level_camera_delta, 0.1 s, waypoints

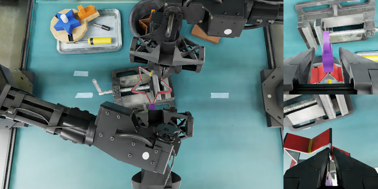R 39 475 161, -2 98 -21, 98 -2 -17, 3. L 16 502 68, -1 92 38, -100 -1 0, 34. Camera 674, -2 97 23, 100 2 0

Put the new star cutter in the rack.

R500500500500500500497 L497492502500499498499
